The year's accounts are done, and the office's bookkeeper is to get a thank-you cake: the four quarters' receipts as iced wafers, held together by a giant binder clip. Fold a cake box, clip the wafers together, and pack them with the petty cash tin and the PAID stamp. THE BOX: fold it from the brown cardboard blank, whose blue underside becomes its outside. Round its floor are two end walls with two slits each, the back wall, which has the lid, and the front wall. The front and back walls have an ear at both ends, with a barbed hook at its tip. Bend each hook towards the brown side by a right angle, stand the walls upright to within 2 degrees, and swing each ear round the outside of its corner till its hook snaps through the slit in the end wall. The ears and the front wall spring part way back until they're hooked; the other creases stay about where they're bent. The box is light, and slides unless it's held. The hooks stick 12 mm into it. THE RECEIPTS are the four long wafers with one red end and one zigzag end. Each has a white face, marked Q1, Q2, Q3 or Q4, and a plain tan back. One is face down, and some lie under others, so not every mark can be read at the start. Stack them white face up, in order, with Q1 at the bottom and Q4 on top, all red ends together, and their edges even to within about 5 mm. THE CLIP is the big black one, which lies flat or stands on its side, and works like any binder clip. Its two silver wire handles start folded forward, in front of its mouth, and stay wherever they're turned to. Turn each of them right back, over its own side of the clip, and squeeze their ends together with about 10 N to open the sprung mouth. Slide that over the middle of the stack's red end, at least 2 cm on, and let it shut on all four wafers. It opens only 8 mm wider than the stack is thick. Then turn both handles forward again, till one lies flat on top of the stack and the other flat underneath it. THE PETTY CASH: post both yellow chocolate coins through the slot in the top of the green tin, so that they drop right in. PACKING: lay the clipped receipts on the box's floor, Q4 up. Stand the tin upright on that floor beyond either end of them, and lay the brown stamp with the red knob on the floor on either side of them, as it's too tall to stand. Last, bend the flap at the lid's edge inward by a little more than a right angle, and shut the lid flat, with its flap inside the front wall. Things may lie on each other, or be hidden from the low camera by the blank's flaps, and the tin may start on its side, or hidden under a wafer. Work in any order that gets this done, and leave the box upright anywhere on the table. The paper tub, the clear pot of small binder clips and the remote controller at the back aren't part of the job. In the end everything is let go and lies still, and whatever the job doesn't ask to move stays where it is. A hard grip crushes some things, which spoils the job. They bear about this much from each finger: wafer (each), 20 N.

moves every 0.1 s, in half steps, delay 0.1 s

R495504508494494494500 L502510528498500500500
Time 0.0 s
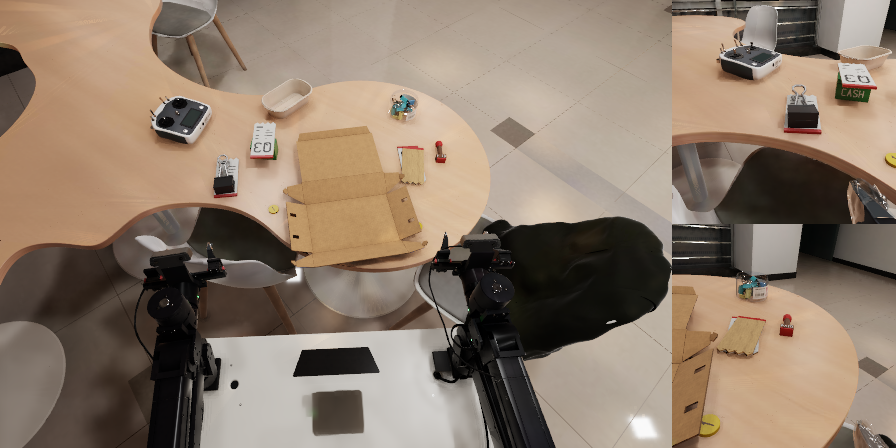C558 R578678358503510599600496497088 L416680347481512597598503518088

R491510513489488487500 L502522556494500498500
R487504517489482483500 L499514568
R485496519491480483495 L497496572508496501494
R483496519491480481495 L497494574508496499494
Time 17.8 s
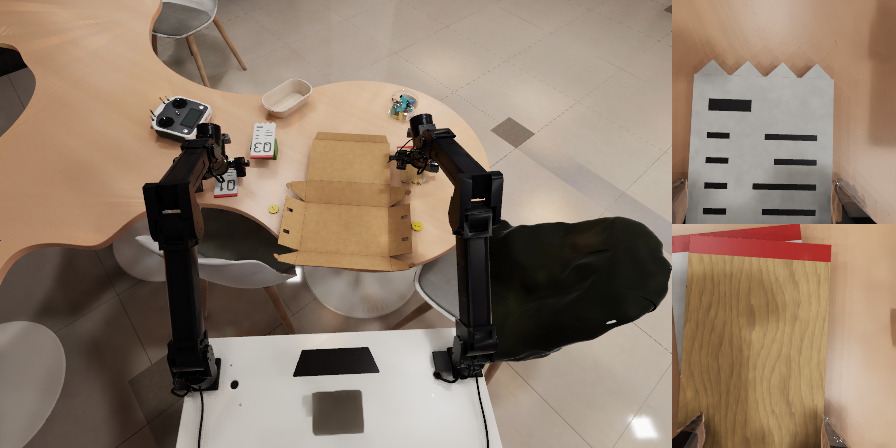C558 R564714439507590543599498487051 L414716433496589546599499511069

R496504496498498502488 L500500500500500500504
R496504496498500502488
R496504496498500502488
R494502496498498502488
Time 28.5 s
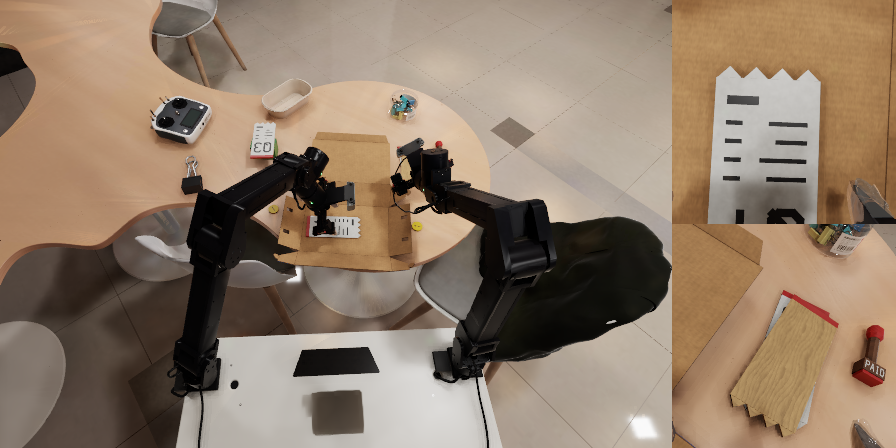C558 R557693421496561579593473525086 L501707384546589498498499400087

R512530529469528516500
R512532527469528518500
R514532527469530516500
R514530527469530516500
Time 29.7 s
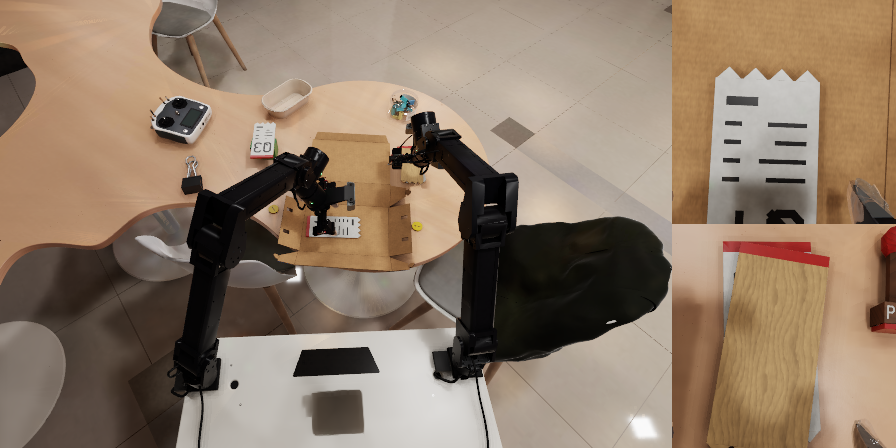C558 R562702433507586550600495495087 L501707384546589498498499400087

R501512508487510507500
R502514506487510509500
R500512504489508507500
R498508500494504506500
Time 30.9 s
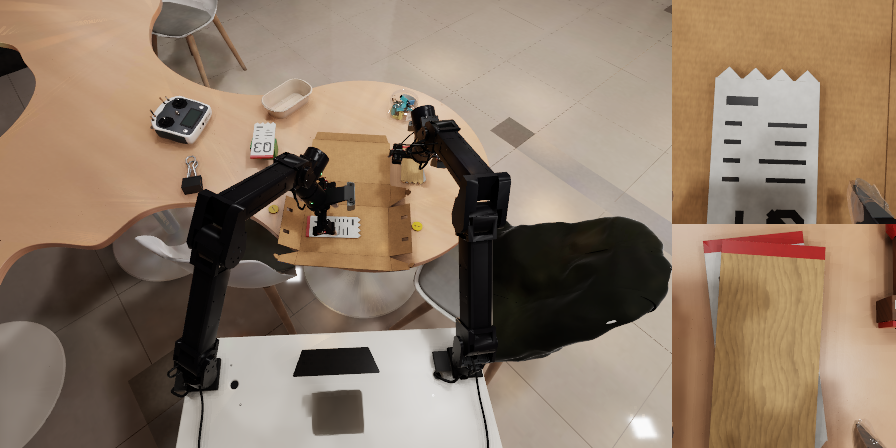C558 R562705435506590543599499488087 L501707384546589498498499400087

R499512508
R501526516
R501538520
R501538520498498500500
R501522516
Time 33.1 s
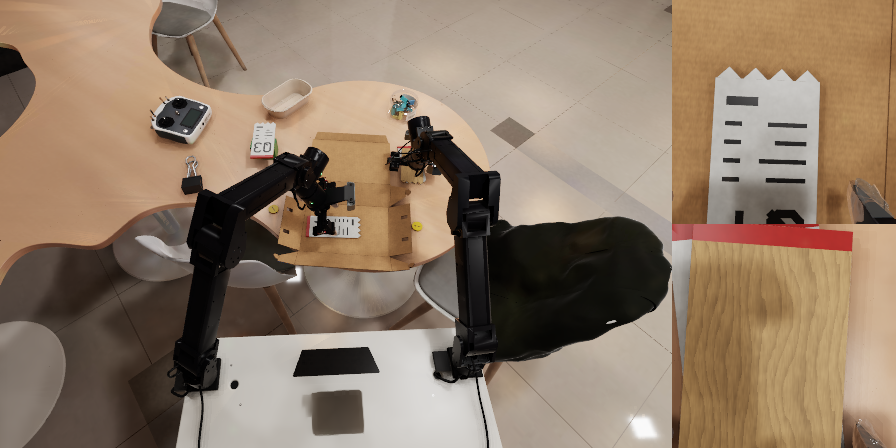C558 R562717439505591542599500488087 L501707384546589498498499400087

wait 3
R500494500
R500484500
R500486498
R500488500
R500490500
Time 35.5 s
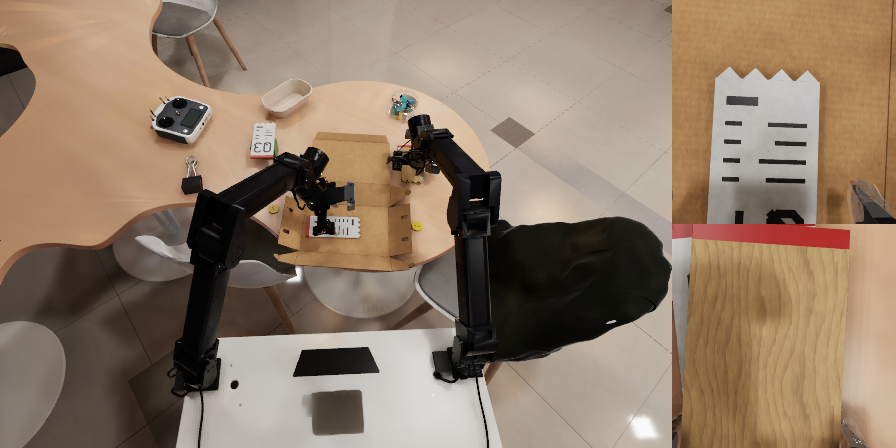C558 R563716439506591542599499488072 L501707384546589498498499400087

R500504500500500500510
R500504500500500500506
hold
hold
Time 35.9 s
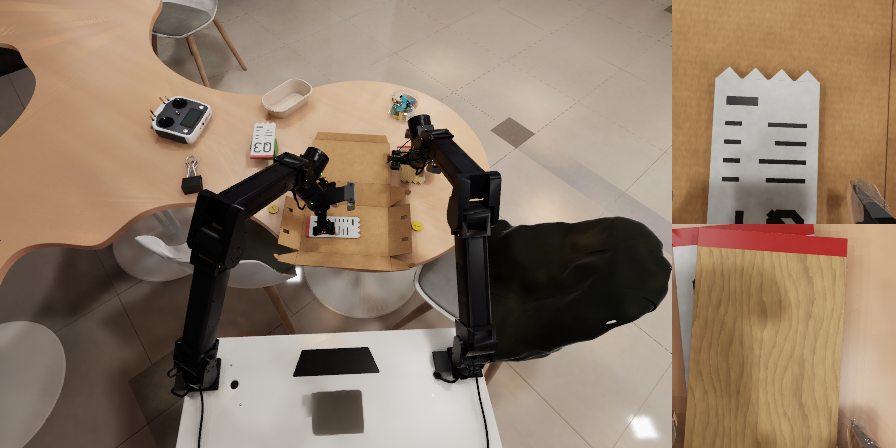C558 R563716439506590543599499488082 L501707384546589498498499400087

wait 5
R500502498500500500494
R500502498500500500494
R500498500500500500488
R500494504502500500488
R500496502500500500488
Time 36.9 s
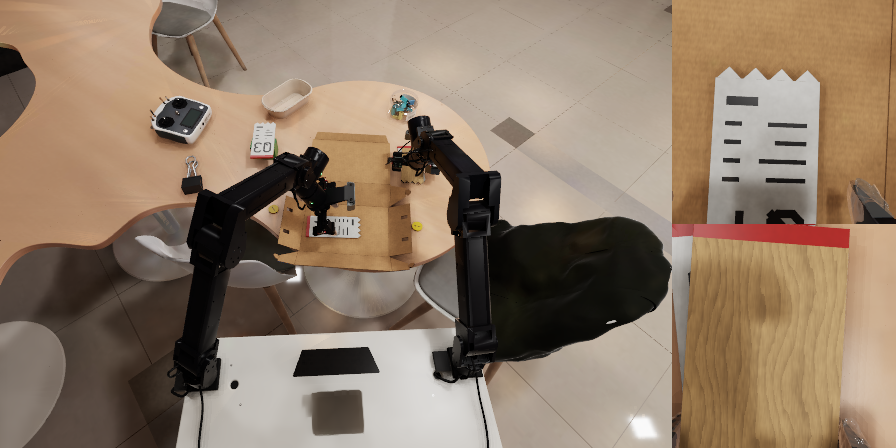C558 R563716439506590542599499488072 L501707384546589498498499400087

R500496502500500500488
R500498502500500500494
R500502500500500500494
R500502500500500500494
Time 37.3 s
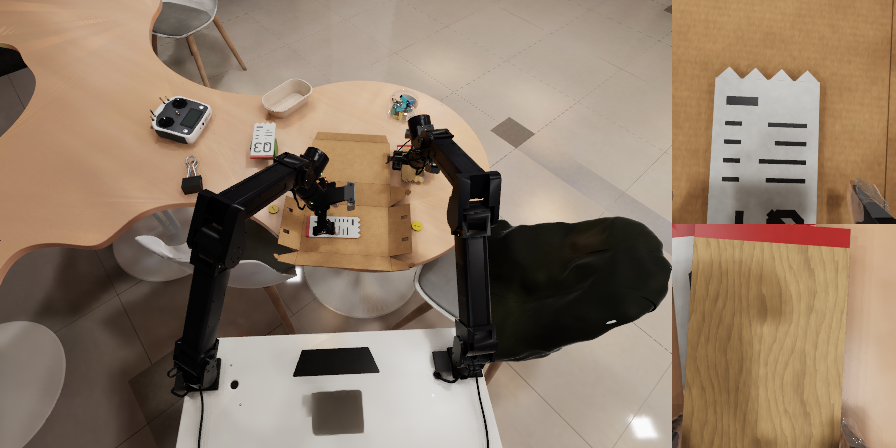C558 R563716439506590542599499488072 L501707384546589498498499400087

R500502500500500500504
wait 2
R500502500500500500516
R500502500500500500516
R500502500500500500511
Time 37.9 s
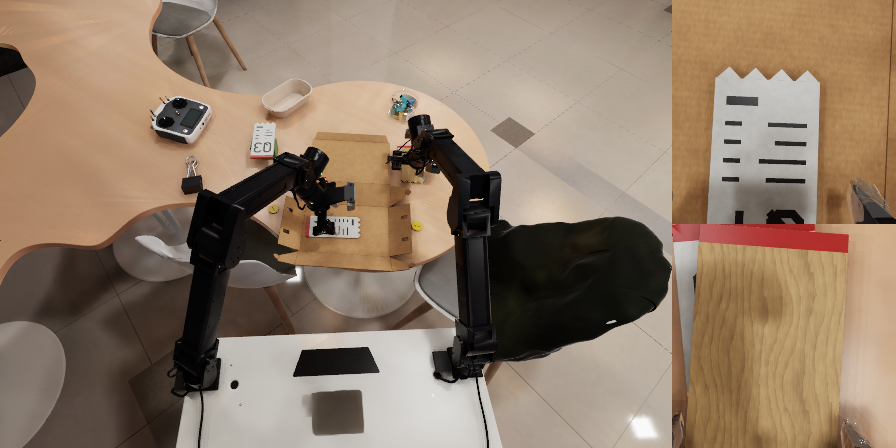C558 R563716439506590543599499488085 L501707384546589498498499400087

hold
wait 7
R500500498500500500494
R500500498500500500494
R500498500500500500488
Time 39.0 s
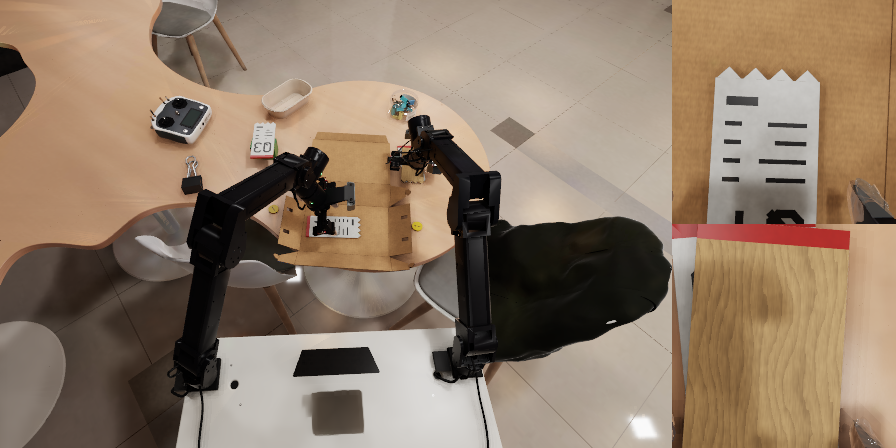C558 R563716439506591542599499488082 L501707384546589498498499400087

R500496502500500500488
R500496502500500500488
R500498500500500500488
R500502498500500500488
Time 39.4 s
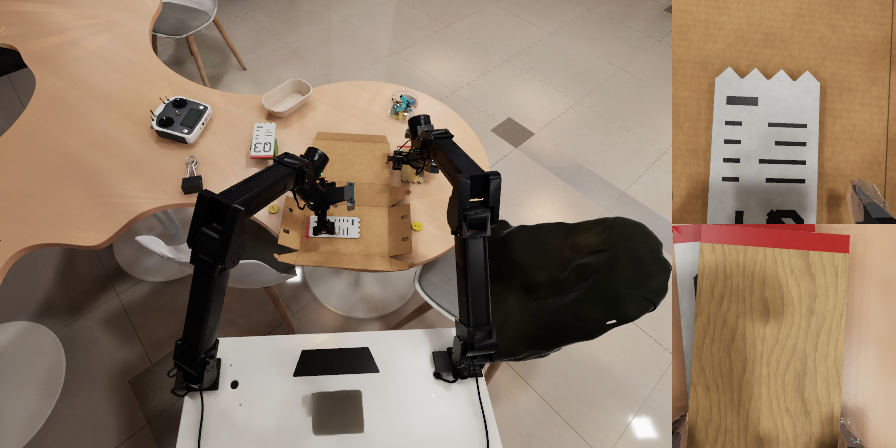C558 R563716439506590543599499488070 L501707384546589498498499400087

R500502498500500500494
R500502498500500500494
R500502498498500500494
R500502498498500500504
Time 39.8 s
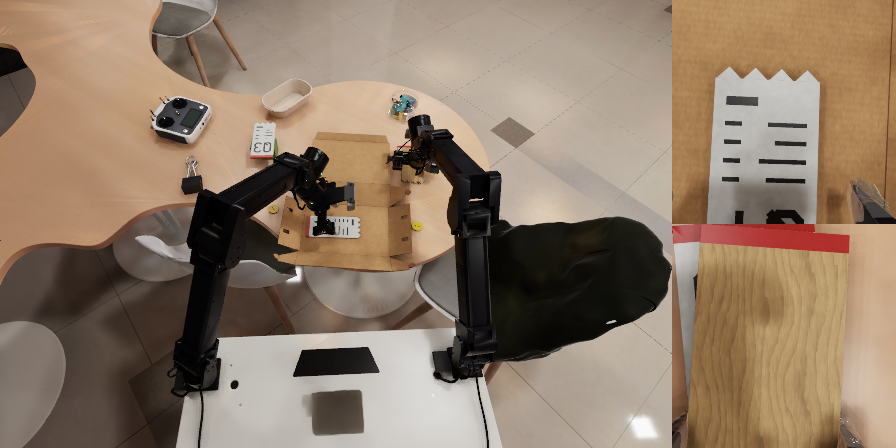C558 R563716439506590543599499488070 L501707384546589498498499400087

R500502498
hold
hold
R500480500 L508488501493492487500
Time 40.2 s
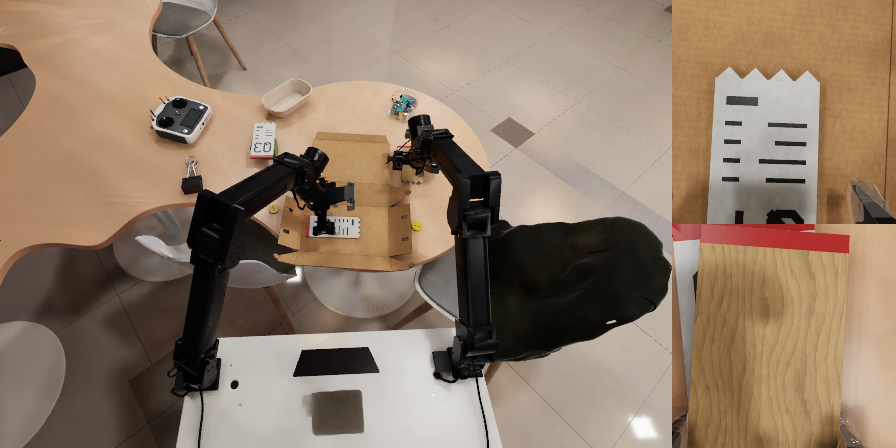C558 R563716439506590542599499488070 L501707384546589498498499400088

R502462498 L518476501486486475500
R502446500508494497500 L526468502480482465500
R500438502517488493500 L526464502481480463500
R498430504527480490500 L528460502478480464500
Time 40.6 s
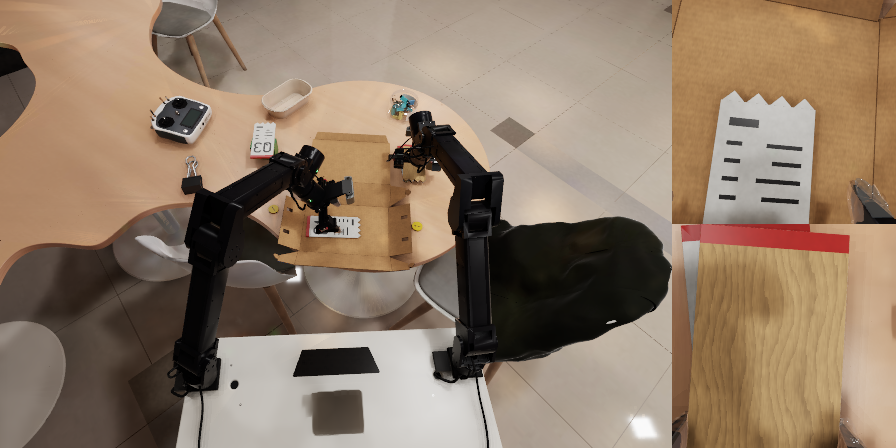C558 R563710437506590543600497491070 L505704384561579494506488401088

R496430504535474486500 L528456504474482466500
R492434495537470487500 L528456502470486468500
R491434491539470485500 L528458502468488468500
R489438485539470485500 L526464500466488473500
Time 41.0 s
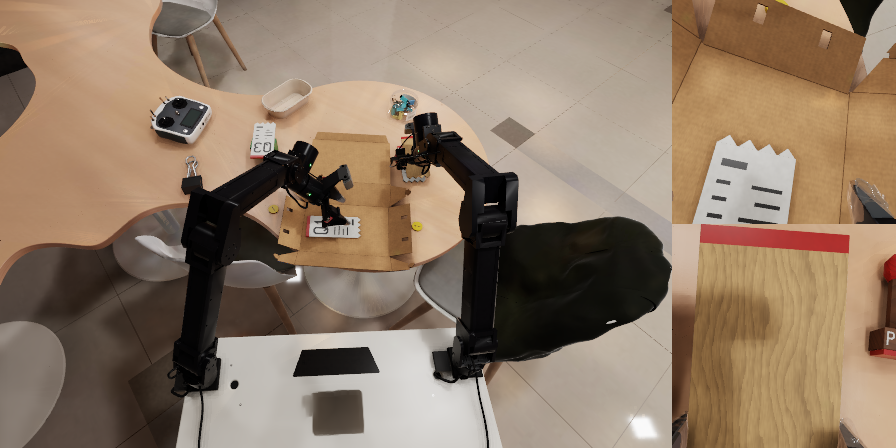C558 R562701434504581559599489507070 L509696385576564489512470405088

R487440483539470485500 L526464500462490477500
R485444479539470487500 L526462500459490481500
R482446475539470487500 L522466496455492483500
R480448474539470487500 L522466496455492485500
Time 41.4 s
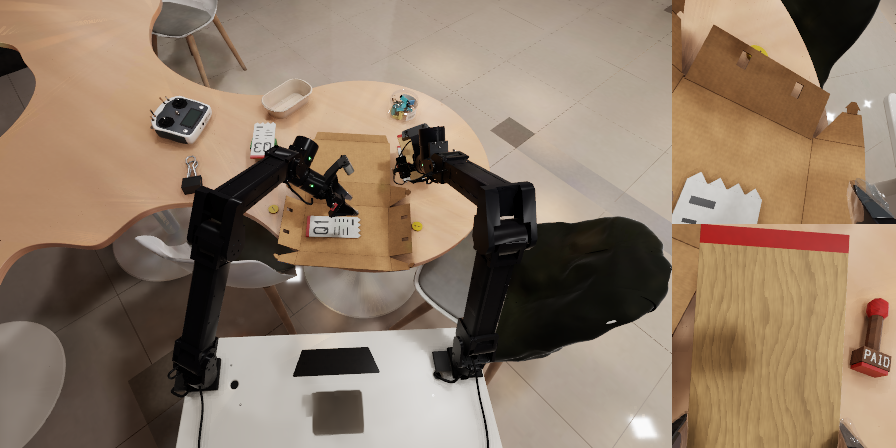C558 R561694428500568574595477521070 L514690385584550481513447416088

R480446474539468487500 L522466496455492487500
R480446472539468487500 L522464498453492491500
R480446471539468487500 L522464498452492497500
R480446469539470487500 L520466495452492499500
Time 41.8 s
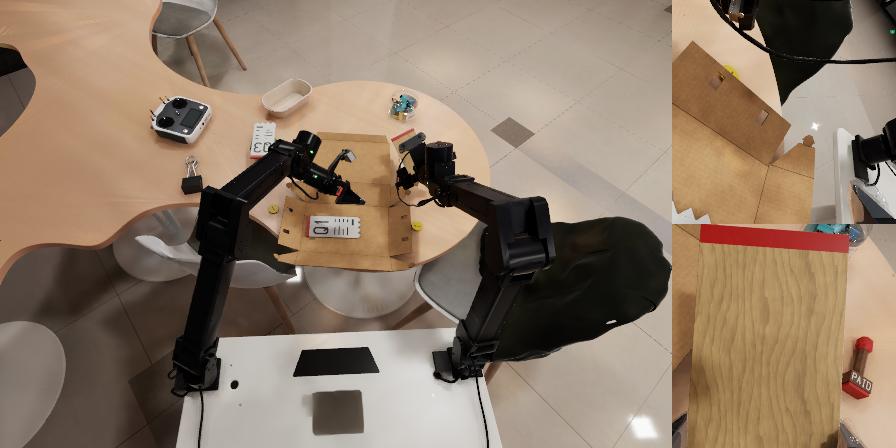C558 R558689421490553584587463533070 L518684386588539475514426434088

R480446469539468489500 L520466495452492499500
R482446467539468487500 L522466496452494499500
R480446467539468487500 L525466494450494498500
R480446465539470487500 L523466494450492502500
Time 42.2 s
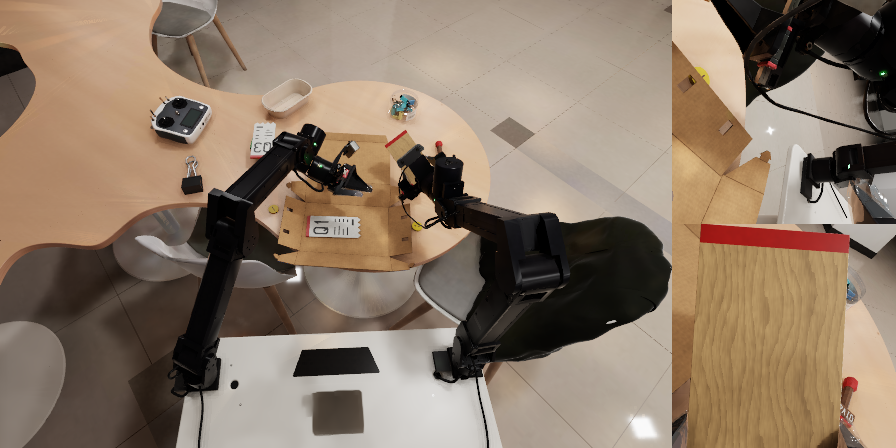C558 R555683414477538590576449540070 L522678387590531470517411458088

R481446463539468487500 L524466496452490503500
R481446463539468487500 L524466498454490505500
R481448461539468487500 L524464500456490505500
R481450459539468487500 L524460500456490505500
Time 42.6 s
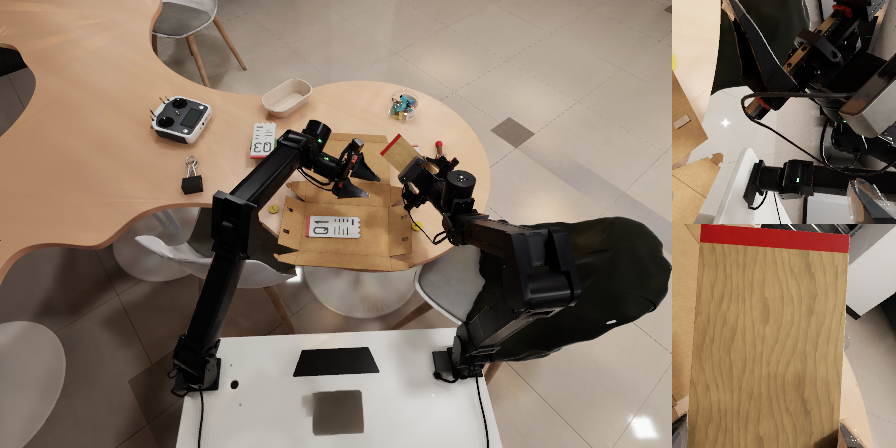C558 R552676406463522590564436542070 L526673387591525468522403486088

R481450457537470485500 L524464500456488505500
R481452455537470485500 L524460500456488505500
R479456452537468485500 L524454500458488505500
R481466451537468485500 L516464499474494502500
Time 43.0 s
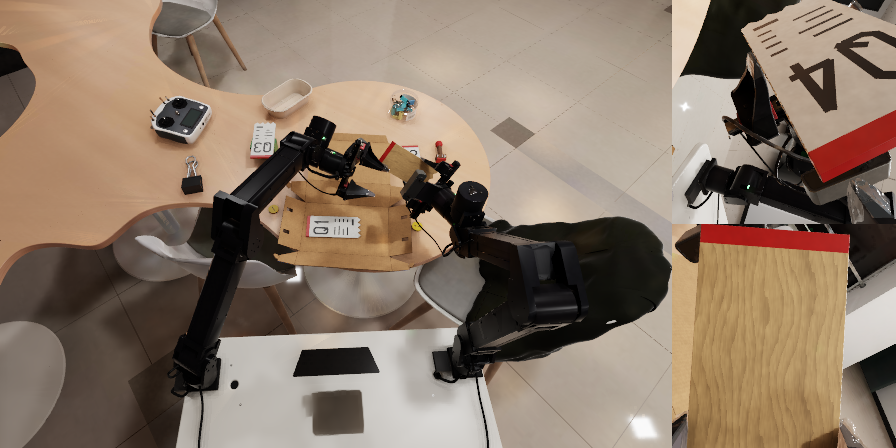C558 R550670399448510585550423539070 L530668388593520470526405516088

R480470448539468485500 L508478499488498499500
R481480451537472487500 L502488498
R475484450533470488500 L500494502
R467488452529468488500 L500496504
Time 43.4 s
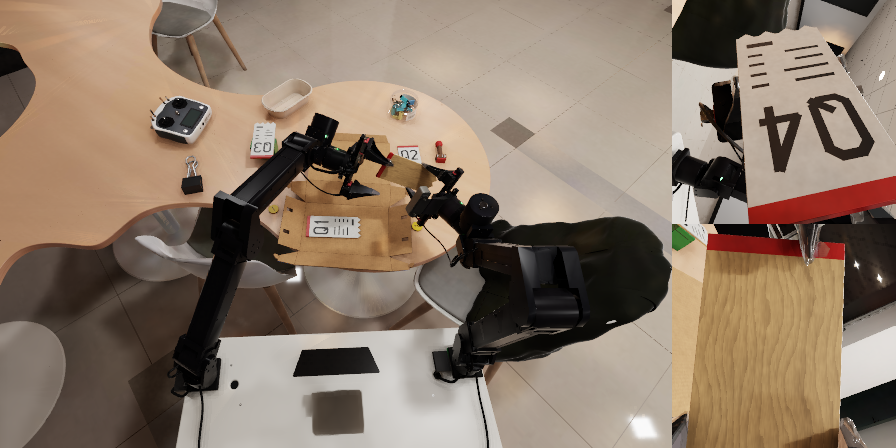C558 R550668392441500580540413530070 L531666386593517468525405521088

R469488462521470491500 L500498506504496502500
R469490464519472493500 L502500506
R471492464517474493500 L502502504
R471494462517474493500
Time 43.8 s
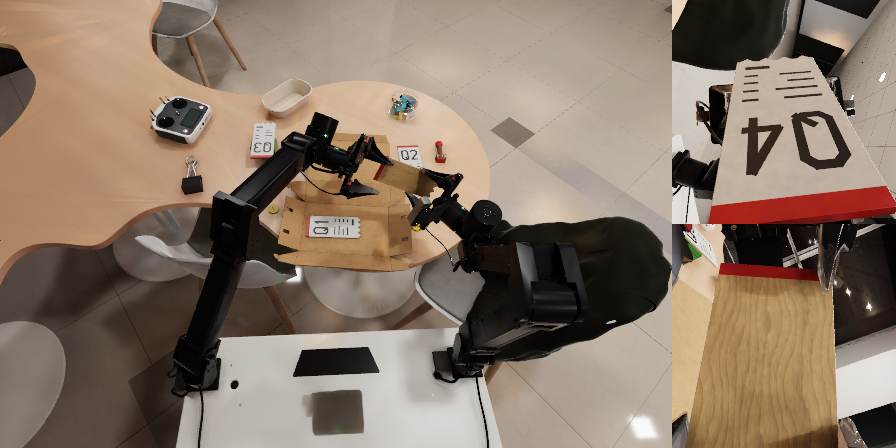C558 R549668389435496576535410526070 L531665387593518469525405520088

R472494464517474493500
R472496464517474493500
R473496462519474491500
R472496464515476493500
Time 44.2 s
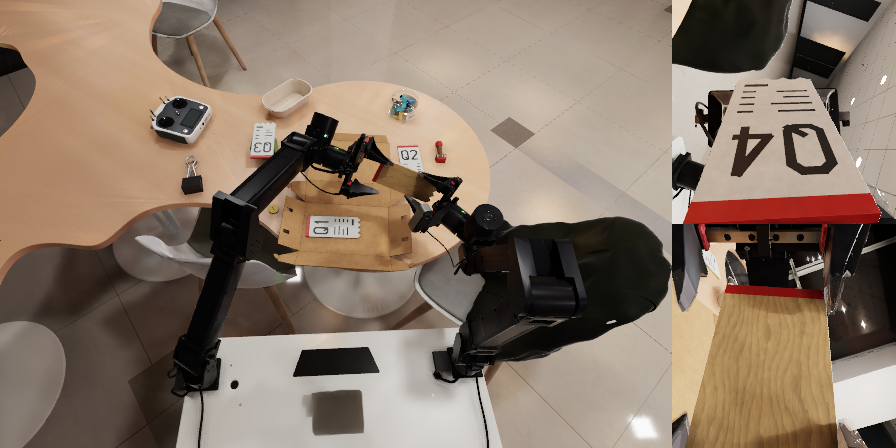C558 R546669384427494568529407523070 L531666388594520471526406521088

R491494485508490497500 L498496496
R498496496 L498494496
R498496496 L498496496
R498496498 L498496494
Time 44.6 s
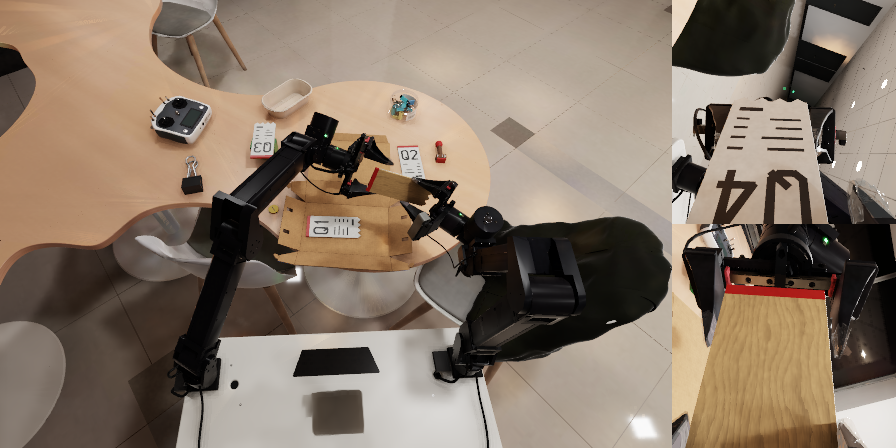C558 R544668383424493564527406522070 L531666388594519470526406521088

R498496498 L500496496
R498496498
R500496498
hold
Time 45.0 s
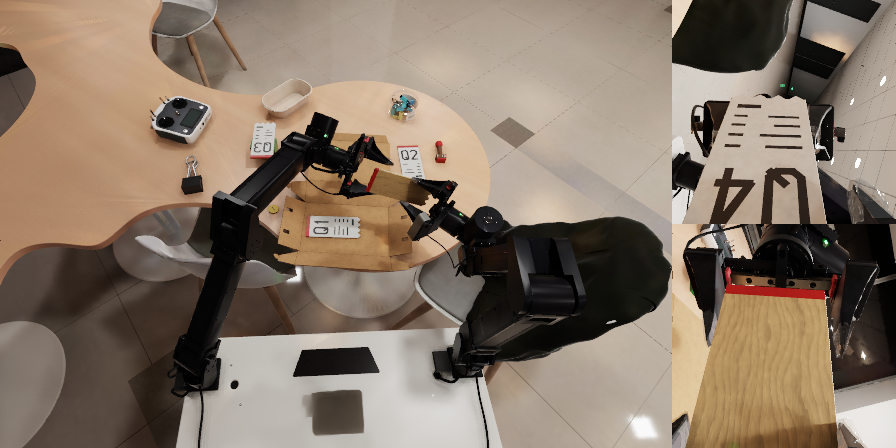C558 R544668382423493564527406521070 L531666387593519470526406521088

hold
hold
hold
R485496491498492502500 L488500497494502498500
R471496482496484502500 L476502494490502495500
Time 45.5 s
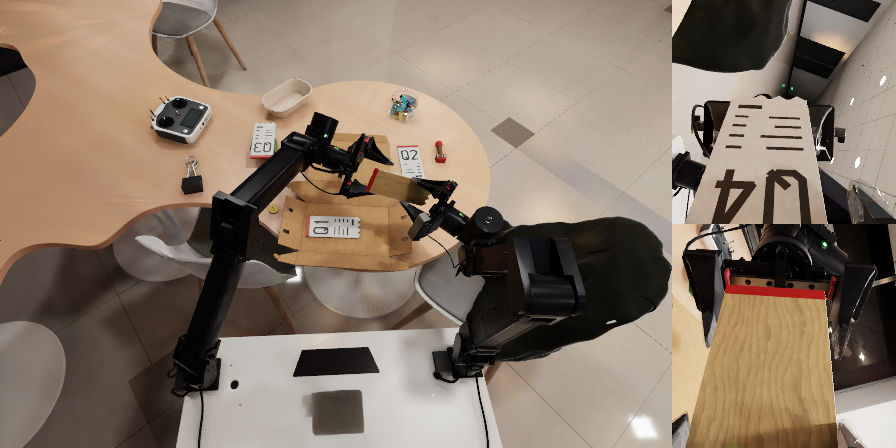C558 R544668382423492563527406521070 L531665387593518469525406521088

R452494471490472501500 L458504477484496495500
R440496464486466503500 L442502468482490495500
R456500473488474501500 L459492479490492495500
R458500473486474501500 L462490477490492493500
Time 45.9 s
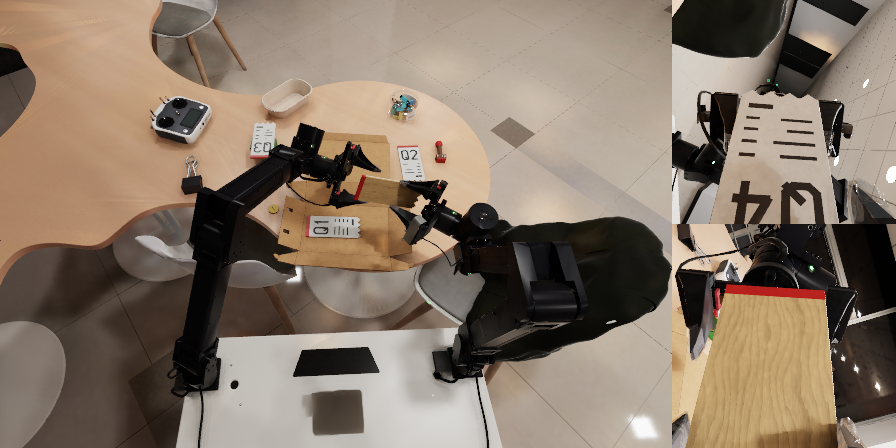C558 R534666376412494548523407530070 L522665382595512471521407531088

R448496470484470501500 L450502466484488495500
R456500475486476501500 L462500471488490495500
R456502473486474501500 L462492473490490493500
R448498470486470503500 L452498465486486493500
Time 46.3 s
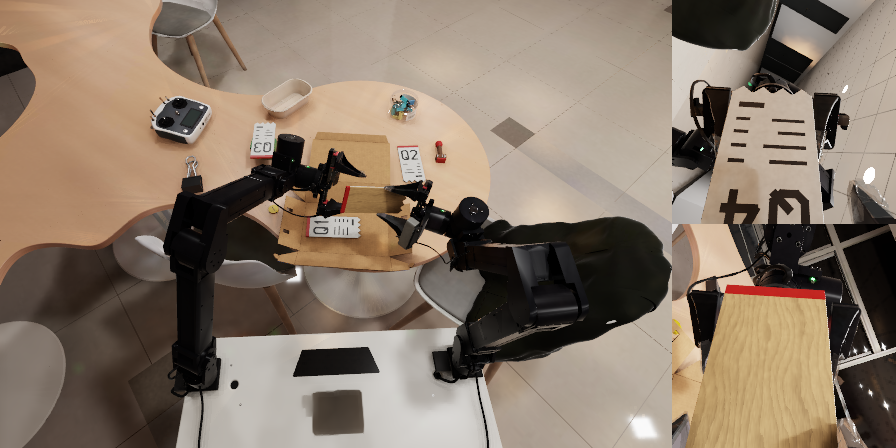C558 R526665372406496535518409538070 L514665375597507476516409539088

R458500475486474501500 L462498473488490495500
R460502473486476501500 L464492475490490493500
R458500475486476501500 L462498473488488495500
R456500475486476501500 L462500471488490493500
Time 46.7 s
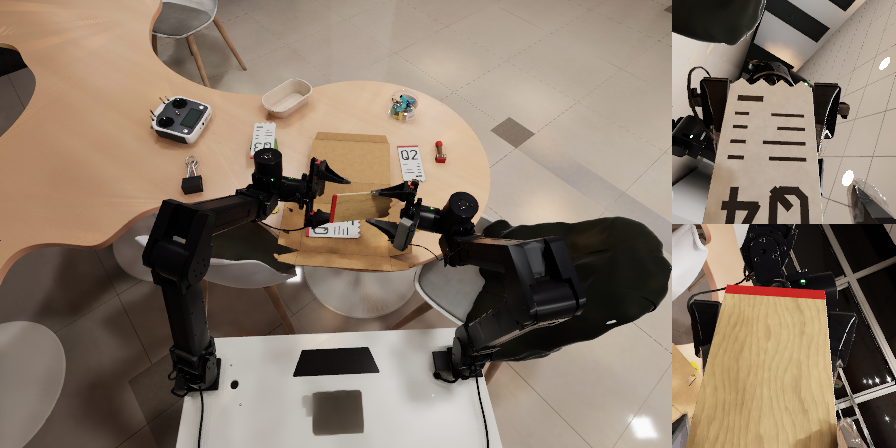C558 R517664366402496518512412546070 L506665368598501481510413548088

R473502484490484499500 L477496486494492496500
R479504488490488499500 L481496489494492496500
R479504488490488499500 L481498489494492498500
R477502486490488499500 L481502489494492496500
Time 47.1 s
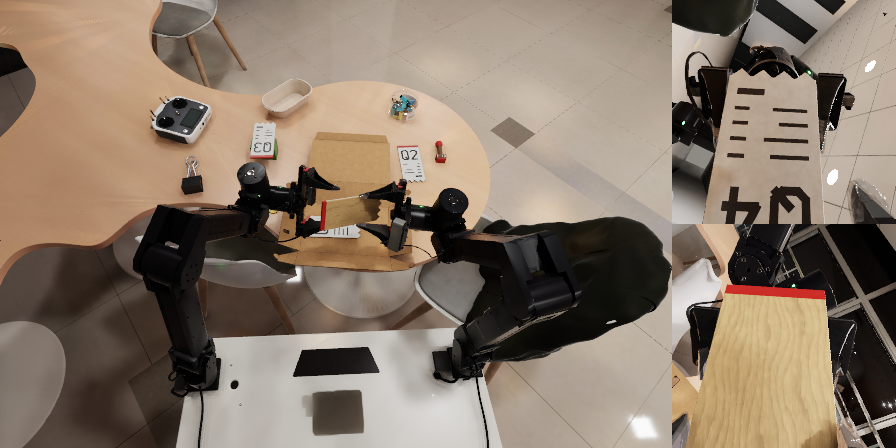C558 R512663363400496509508414550070 L501664364599498484507414551088

R481502489492488499500 L484500493494492498500
R483504491492490499500 L486502493494492498500
R486504493492492499500 L488502497494492498500
R486502493494492500500 L488502497496492496500
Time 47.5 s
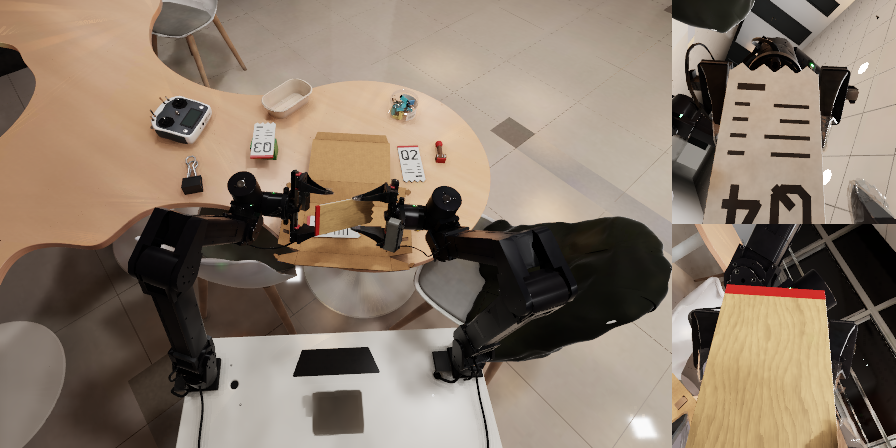C558 R509663361400496503505415553070 L498664362599496486505415553088

R486502493494492500500 L488500497496492496500
R488502493494494500500 L490502499494492498500
R492502495 L496504504494494500500
R496502500 L500502506496494500500
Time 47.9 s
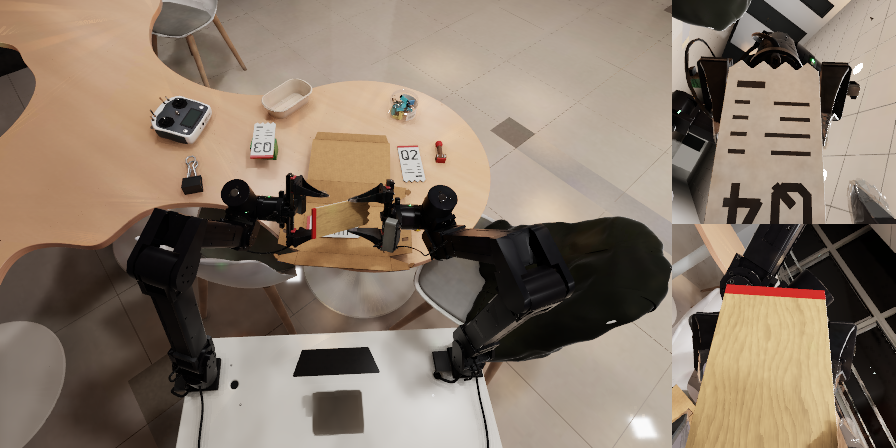C558 R508663360400496500503416554070 L496664360599495487503416554088

L501502508496494498500
L501504508498494498500
L501504508498494498500
L501506508496494500500
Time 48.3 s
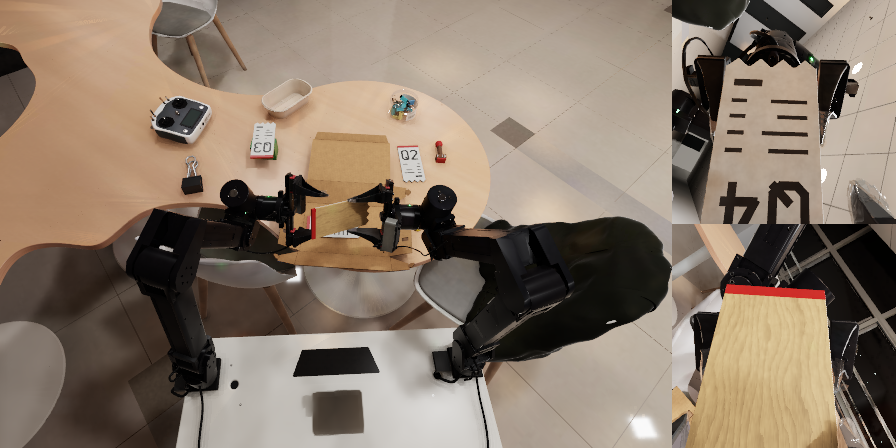C558 R507663360400496499503416555070 L496663360599495487502416553088

L501506508
L502504506
hold
hold
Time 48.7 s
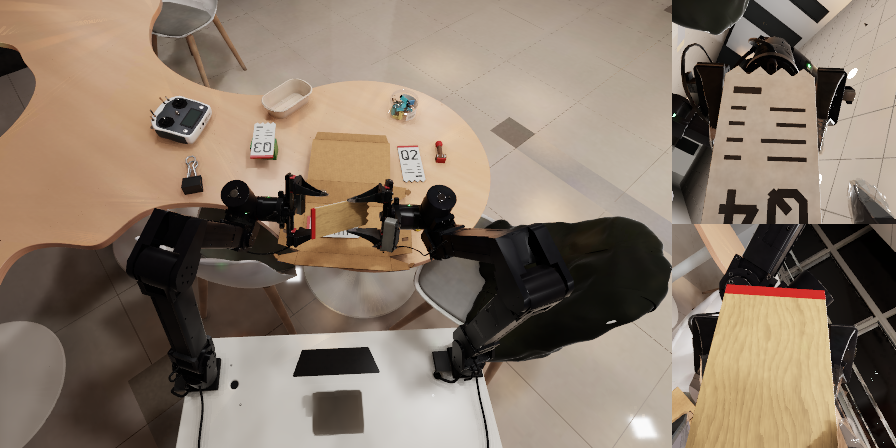C558 R507663360400496499503417555070 L496664361599495490501416555088

hold
hold
L512496495
L521492489500498500500
L525490488
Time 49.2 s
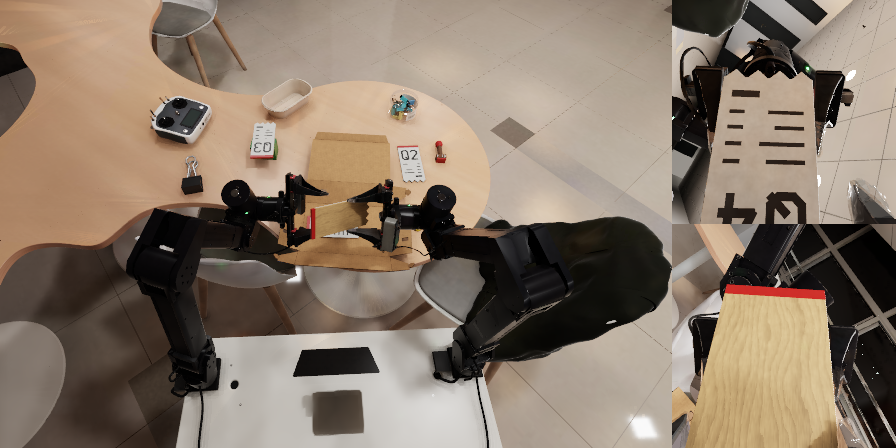C558 R507663360400497499502417556070 L498664361599495491501416555088

L515492491502498500500
L511494493
L509492489502498502500
L511492487
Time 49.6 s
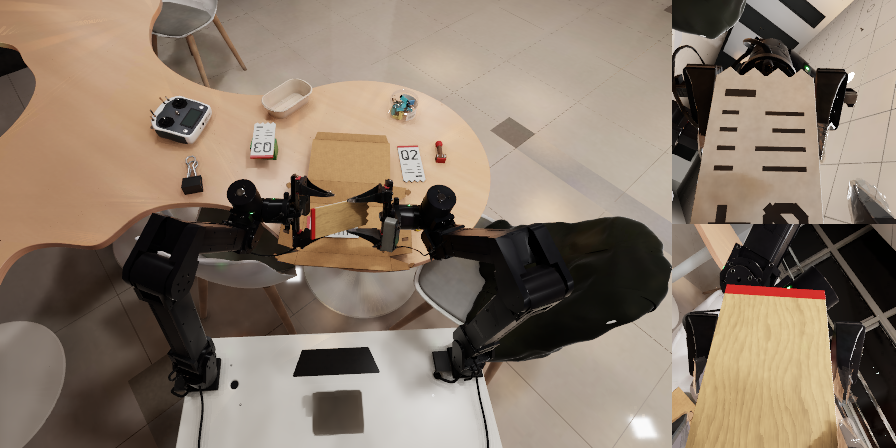C558 R507663360400497499502417556070 L500663359600495492500416554088

L511494489
L511494489500498500500
L511492489
L507492492
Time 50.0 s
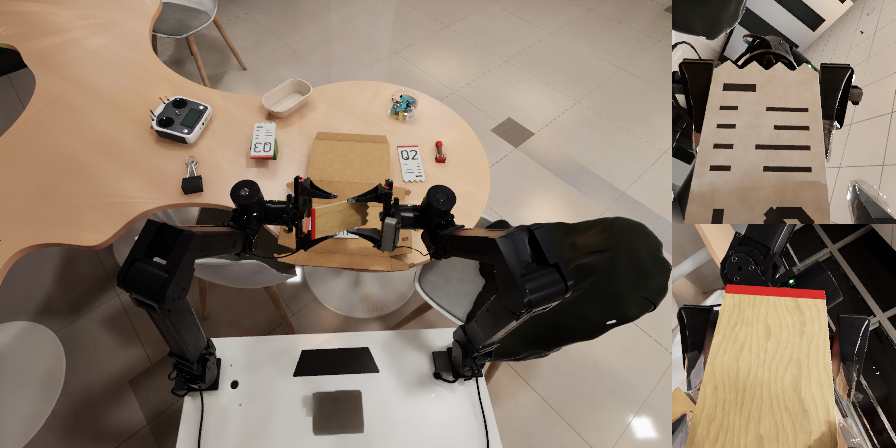C558 R507663360400497499502417556070 L503662358600496494500416554088

L502496496
L500498496
L500496496
L500496496502500500494
L500498496500500500494
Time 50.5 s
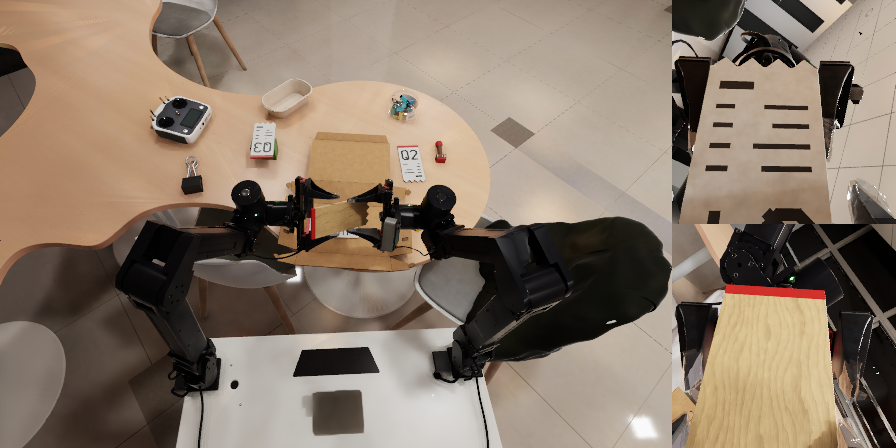C558 R507663360400497499502417556070 L503661358600496494500416554086

L500500498500500500488
L500500500500500500488
L500498500500500500488
L500498500500500500488
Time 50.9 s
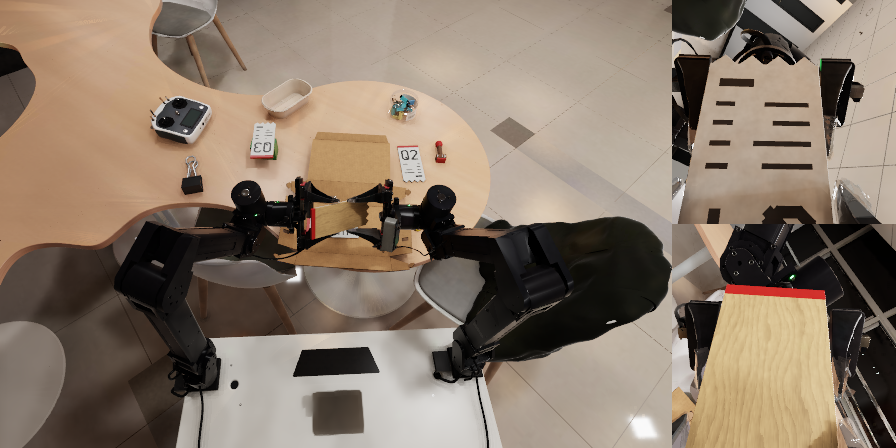C558 R507663360400497499503417555070 L503662357600496494500416554070

L500498500500500500488
L500498500500500500494
L500498500500500500494
L500498500500500500494
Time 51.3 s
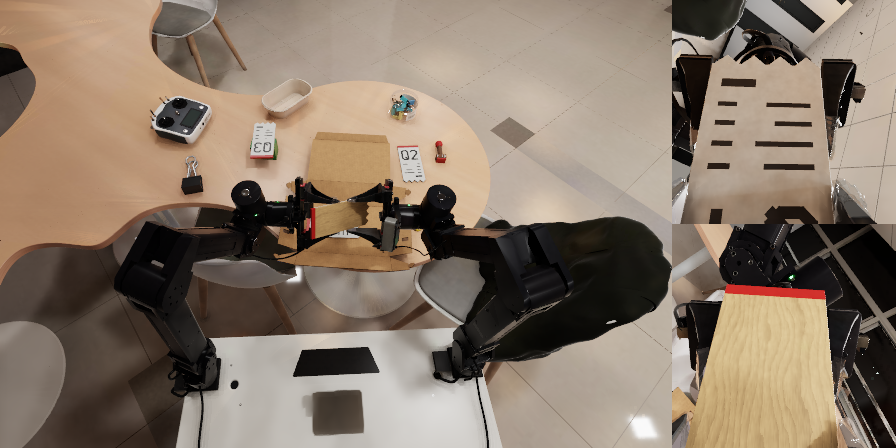C558 R507663360400497499503417556070 L503662357600496494500416554070

L500498500500500500504
hold
hold
R500500500500500500518
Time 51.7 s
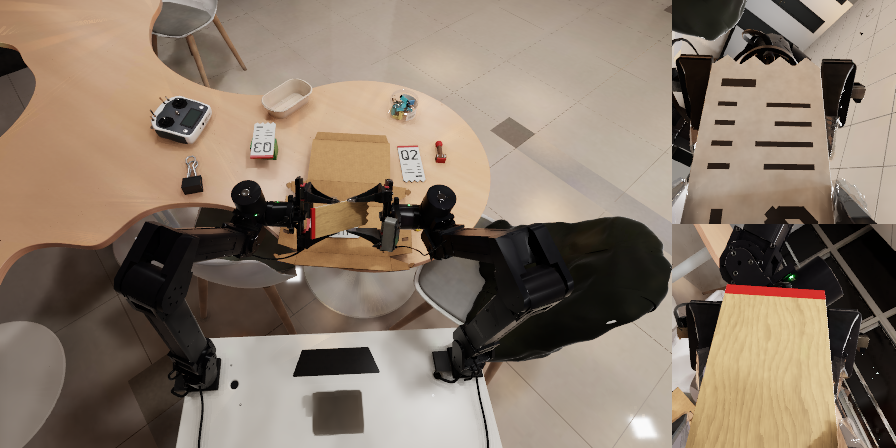C558 R507663360400496499503417556070 L503662357600496494500416554070

R500500500500500500518
R500500500500500500512
hold
hold
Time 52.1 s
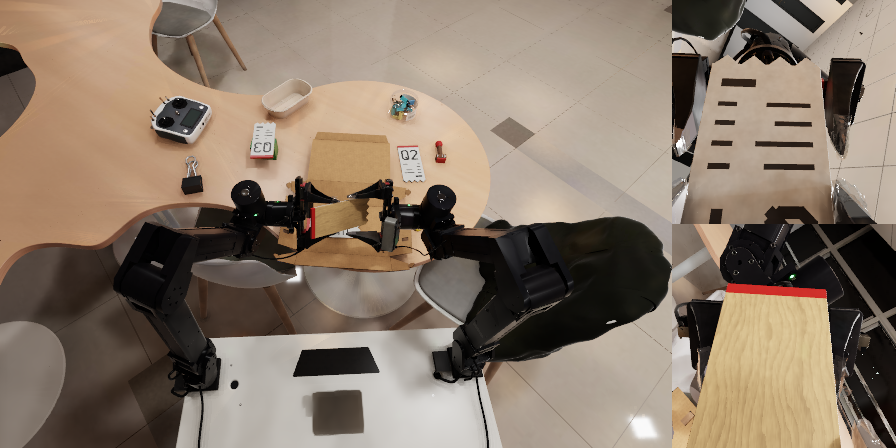C558 R507663360400496499503417556086 L503661357600496494500416554070

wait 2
R523496492
R543492481
R556484476
R556482474
R544498505490510501500 L486510525509496513500
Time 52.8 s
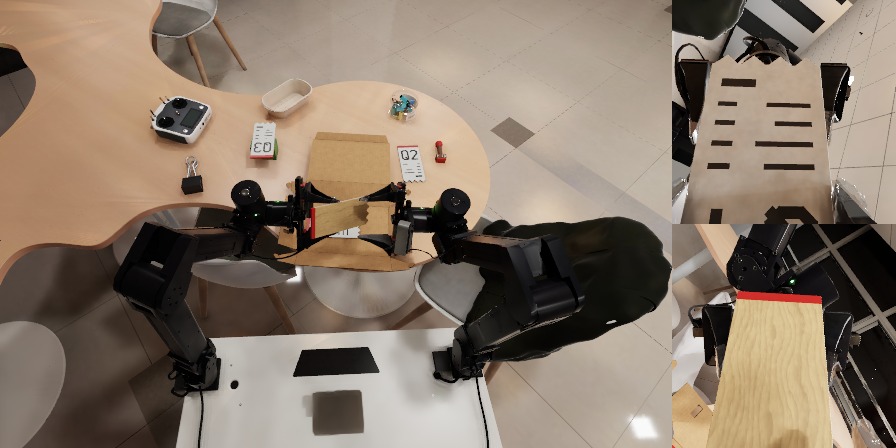C558 R516662357400496500503417556086 L503661357600496494500416554070

R533516536478522500500 L471520548518494525500
R528526558470532500500 L460530557524492534500
R528528564468536498500 L458540553523494538500
R528530564468536498500 L460542551523494538500
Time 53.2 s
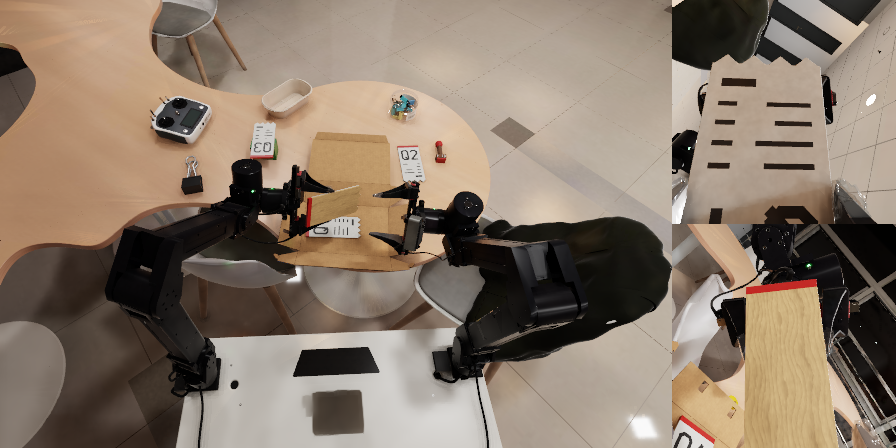C558 R522665364401498515511426566086 L497664368599514500513411543070

R529530564468536500500 L458542551523496538500
R529528564468536500500 L458542551522496536500
R529526564470536500500 L458538549524496536500
R529528564470536500500 L460534551524496536500
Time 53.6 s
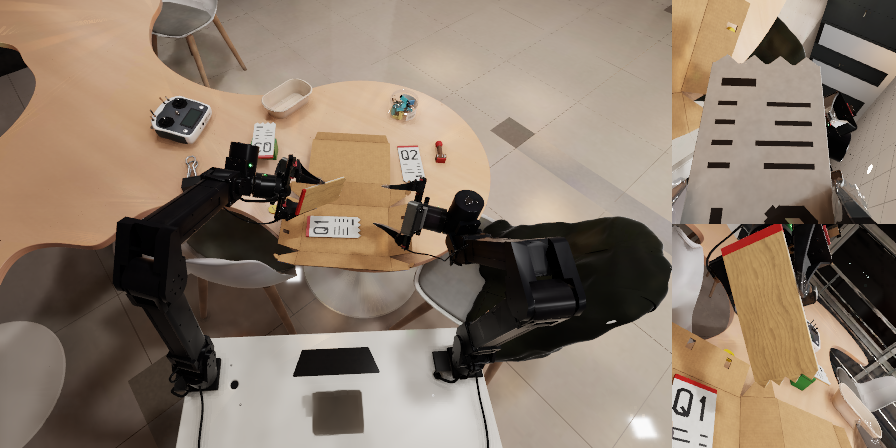C558 R527671375407505536526440575086 L490670379593537508532411531070

R531528564468536500500 L460532553524496536500
R531528564468536500500 L460532555522496536500
R532528562468536498500 L458532555522494534500
R532528562468536498500 L458530555522494534500
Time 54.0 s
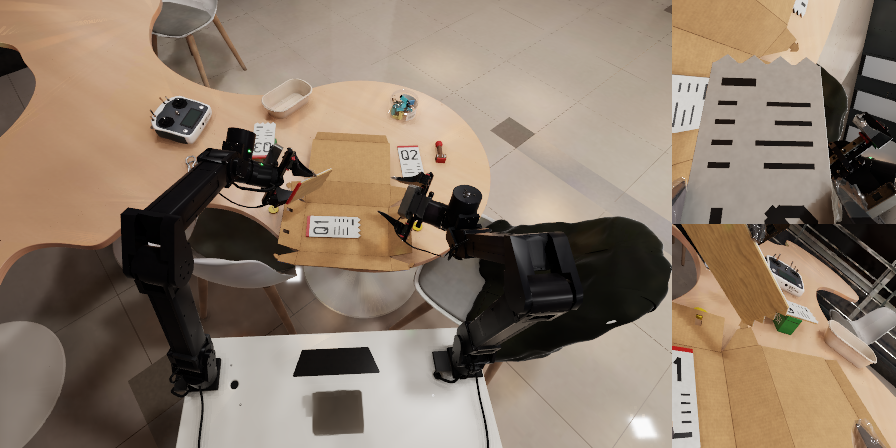C558 R533677387417515554543454578086 L482675391582555519551416519070

R532528562470536500500 L458530557524494536500
R532530562470536500500 L460530557524496536500
R532528562470536500500 L458530557524496536500
R534526563470536500500 L458528559522494536500
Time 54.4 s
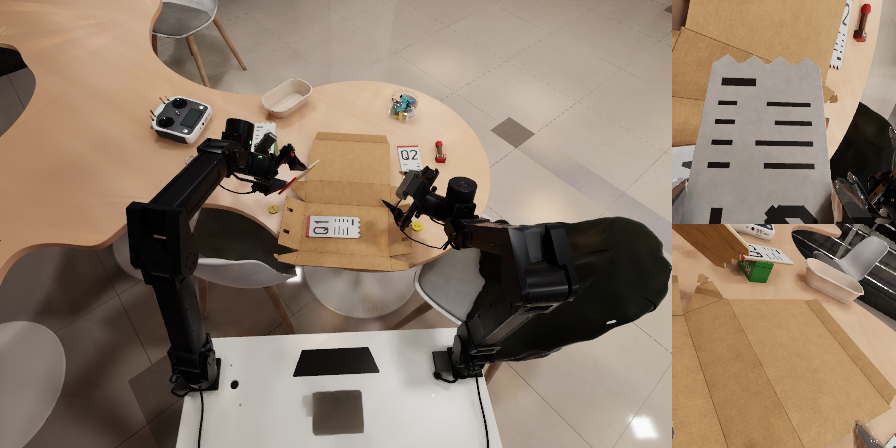C558 R539683398431528567559468574086 L475680402567567531568428510070

R532528560470536500500 L456526561524494536500
R532530558470536500500 L458526561524494536500
R532528558470536500500 L457526563524494536500
R532528558470536500500 L457524565526494536500
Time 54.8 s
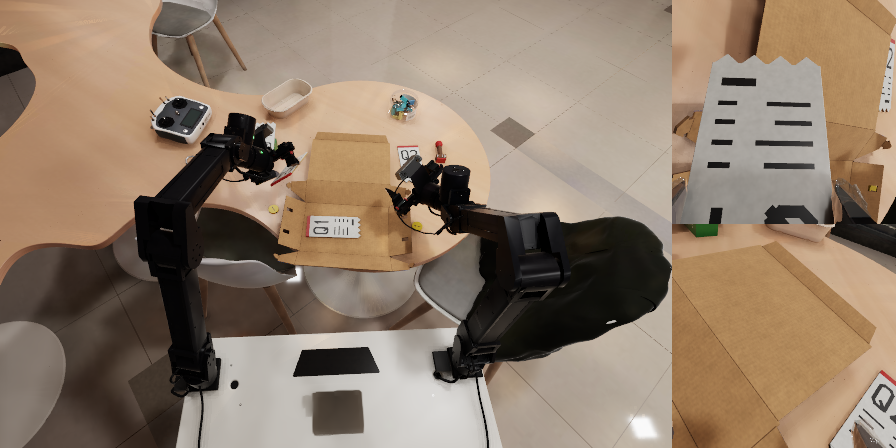C558 R545689409448542574574481564086 L467685414549575544583444504070

R532528558470536500500 L457522563526494536500
R532528556470536500500 L457522565526494536500
R532528556470536500500 L457520565526494536500
R532528554470536500500 L459520565526494536500
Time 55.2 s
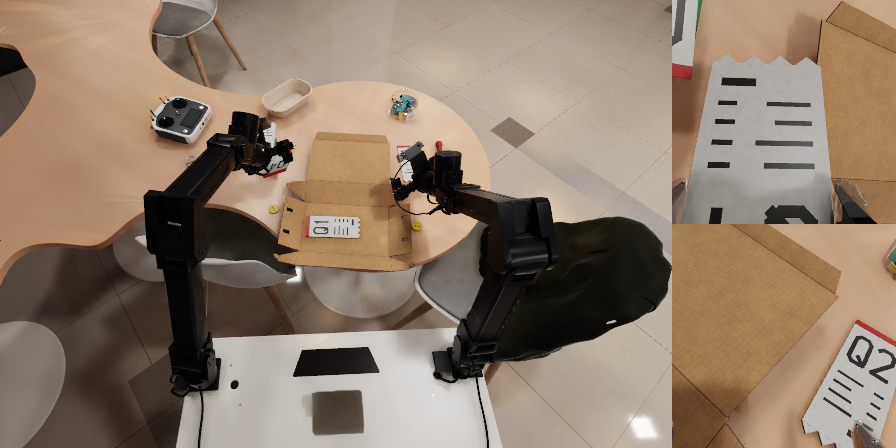C558 R550695420464557574587490549086 L459690425530577557593463501070

R532528554470536500500 L459518567526494536500
R532528552470538498500 L457518567528494536500
R532528552470536498500 L459516565528494534500
R520518529480524499500 L473508544518498523500
